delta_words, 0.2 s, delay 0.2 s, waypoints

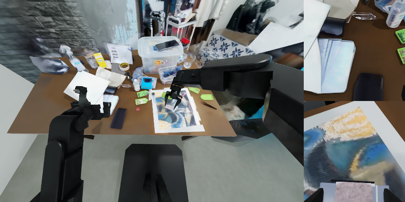R 122 535 268, -28 69 -66, -92 0 39, 57. L -254 388 206, 1 64 77, 100 1 -1, 99. Base. Camera 591, 0 87 50, 100 0 0

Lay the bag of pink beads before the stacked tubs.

R up 7 away 23 tipaway 1 cw 9 tipright 1 close 11 L right 0 tipaway 0 B500500500
